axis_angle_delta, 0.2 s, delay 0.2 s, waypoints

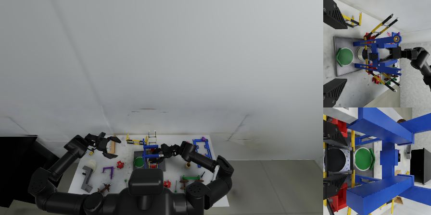R 375 -22 75, -4 77 -64, 100 5 0, 65. L 383 224 216, -3 -82 -57, -100 4 0, 107. Camera -91 -56 1232, 67 -3 -74, -2 -100 2

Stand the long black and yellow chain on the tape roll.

right position: -0.1 0.8 0.0; rotation: 0.62 -0.33 0.71 0.2; gripper: 2.5
left position: 0.1 0.1 0.0; rotation: 0.45 0.85 -0.27 0.2; gripper: 10.6
